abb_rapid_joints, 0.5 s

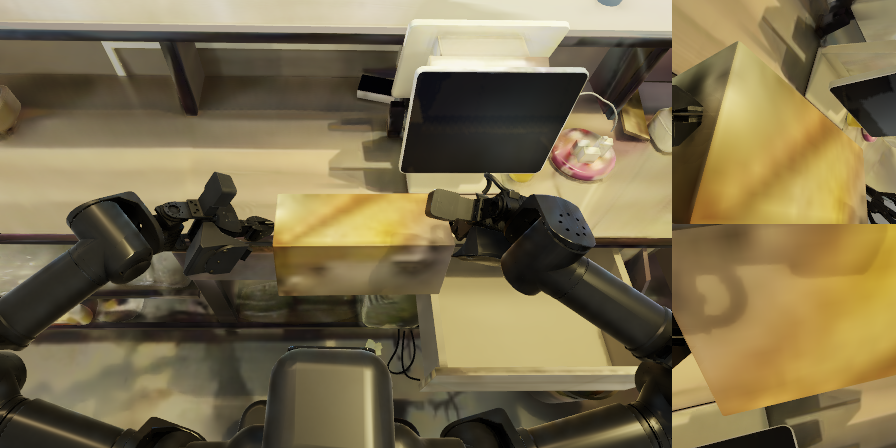R joints 45 -109 -66 -126 -44 58 53, 455 -267 173, 42 22 -88, 90 -20 38, 0. L joints 61 111 76 -119 94 41 -21, 451 120 170, 34 -75 -57, -91 -41 0, 0. Camera -2 2 958, 51 -3 -86, -1 -100 2
T_ROB_R: MoveAbsJ [44.7,-109.0,-65.5,-125.9,-43.6,58.1,53.4], vmax, fine, tool0;
T_ROB_R: g_MoveTo 0.0;
T_ROB_L: MoveAbsJ [61.4,110.9,75.5,-119.1,93.6,40.6,-21.2], vmax, fine, tool0;
T_ROB_L: g_MoveTo 0.0;

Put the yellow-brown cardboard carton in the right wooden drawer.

T_ROB_R: MoveAbsJ [38.0,-80.4,-60.7,-127.6,-14.1,40.3,81.2], vmax, fine, tool0;
T_ROB_L: MoveAbsJ [64.9,127.1,78.9,-124.8,107.0,33.9,-3.4], vmax, fine, tool0;
